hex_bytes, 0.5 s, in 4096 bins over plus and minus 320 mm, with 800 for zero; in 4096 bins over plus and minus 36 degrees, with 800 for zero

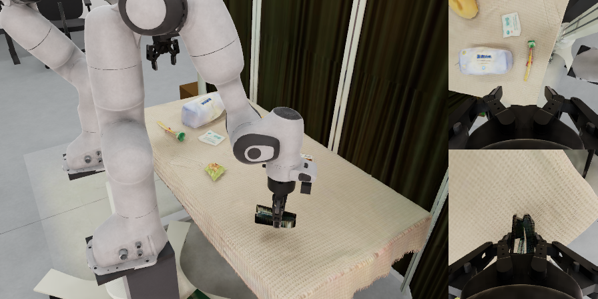R 153 711 768, 1 100 -1, -26 -1 -97, 43. L -246 493 1427, 0 100 0, -71 0 -71, 85. Camera 777, 0 53 85, 100 0 0

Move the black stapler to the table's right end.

7FA8018807FF7FF7FAF6B800800800800800800017
